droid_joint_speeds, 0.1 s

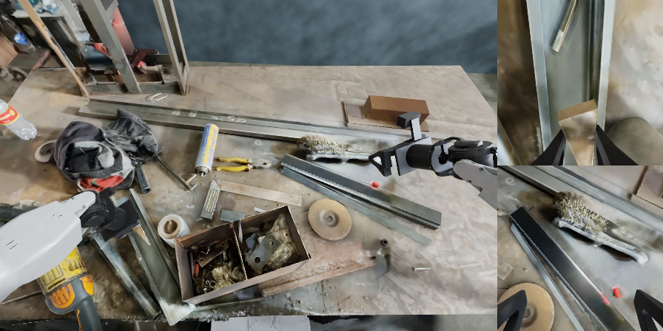R joints -18 -75 40 117 -80 -36 -19, 539 -313 257, 61 24 -76, 37 -93 1, 89. L joints -9 69 -23 -108 133 22 -56, 394 406 83, 14 -7 -99, 59 -80 14, 24. Torso joints -47. Base. Head 0 58. Camera 160 61 807, 53 0 -85, 0 -100 0

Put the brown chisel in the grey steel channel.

[0.00, 0.00, 0.00, 0.00, 0.00, 0.00, 0.00, 0.01, 0.04, 0.00, -0.03, 0.05, -0.02, 0.00, 0.02, 1.00, 0.000, 0.000, 0.000, 0.00, 0.00, 0.00]
